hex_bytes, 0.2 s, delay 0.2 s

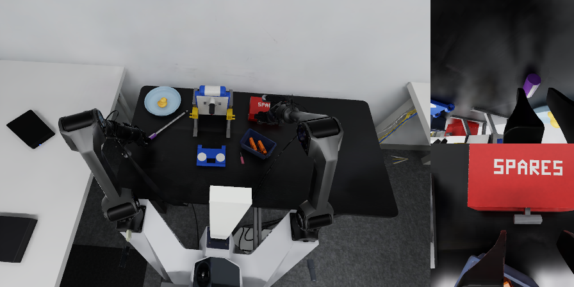R 258 898 593, 6 89 44, 99 -1 -12, 63. L -301 944 523, 37 86 35, -69 1 72, 33. Camera 988, 2 89 46, 100 -2 0

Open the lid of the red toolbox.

7FC8008058008008005C1800800800800800800A7A
